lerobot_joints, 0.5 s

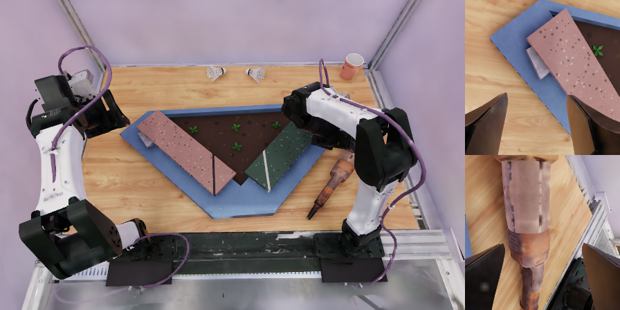R joints 24 109 81 -86 50 66, 275 -302 127, 7 -82 -57, -53 -51 68, 83. L joints 22 72 65 -42 21 -1, 319 373 207, 70 -8 -71, 16 -95 27, 62. Camera -122 44 838, 46 -1 -89, -2 -100 0
{"right_j1.pos": 24.4, "right_j2.pos": 109.4, "right_j3.pos": 80.8, "right_j4.pos": -86.3, "right_j5.pos": 50.5, "right_j6.pos": 65.6, "right_grip.pos": 95, "left_j1.pos": 21.8, "left_j2.pos": 72.4, "left_j3.pos": 65.1, "left_j4.pos": -41.6, "left_j5.pos": 20.6, "left_j6.pos": -0.6, "left_grip.pos": 71}

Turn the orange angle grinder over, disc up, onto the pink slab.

{"right_j1.pos": 21.2, "right_j2.pos": 115.6, "right_j3.pos": 83.2, "right_j4.pos": -83.5, "right_j5.pos": 50.1, "right_j6.pos": 64.8, "right_grip.pos": 96, "left_j1.pos": 27.5, "left_j2.pos": 72.9, "left_j3.pos": 68.5, "left_j4.pos": -40.8, "left_j5.pos": 23.1, "left_j6.pos": -0.1, "left_grip.pos": 71}
